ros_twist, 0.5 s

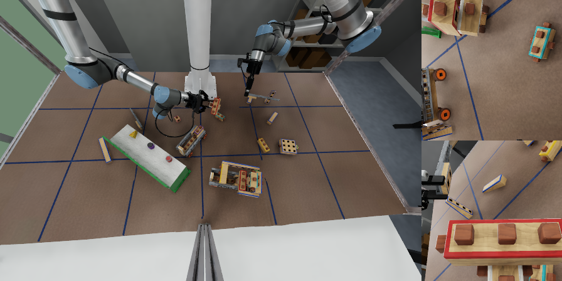R 315 55 173, -26 79 -55, 67 -25 -69, 31. L 295 276 232, 64 -19 -75, -69 28 -66, 32. Camera 857 1 809, -41 7 -91, 6 100 5

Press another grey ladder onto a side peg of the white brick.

right_twist: {linear: {x: 0.001, y: 0.047, z: 0.006}, angular: {x: 0.00, y: 0.04, z: -0.02}}
right_gripper: {position: 0.000}
left_twist: {linear: {x: -0.015, y: -0.044, z: 0.015}, angular: {x: 0.05, y: -0.02, z: -0.11}}
left_gripper: {position: 0.000}
